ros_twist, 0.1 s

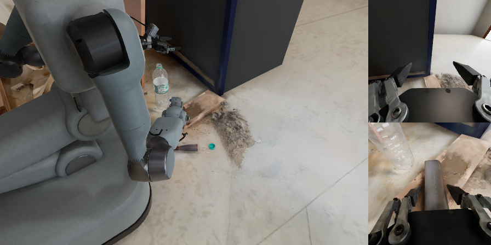R 364 99 36, 43 53 -73, 78 -62 0, 70. L 423 199 402, 96 -17 -23, -16 -98 7, 101. Camera -120 -661 993, 38 56 -74, 83 -56 0

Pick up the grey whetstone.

right_twist: {linear: {x: 0.001, y: 0.004, z: 0.000}, angular: {x: -0.03, y: 0.01, z: -0.01}}
right_gripper: {position: 0.027}
left_twist: {linear: {x: -0.018, y: -0.025, z: -0.023}, angular: {x: -0.35, y: 0.07, z: -0.04}}
left_gripper: {position: 0.101}
